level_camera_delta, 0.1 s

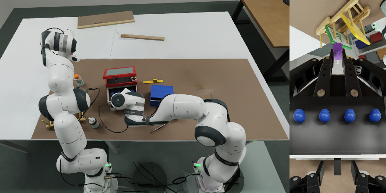R -157 1000 535, -5 91 42, 99 0 13, 52. L -562 882 632, -25 73 -63, 84 -16 -52, 19. Camera 1130, -1 86 51, 100 1 0

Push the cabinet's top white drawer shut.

R500501501500500500496 L500500500500500500482
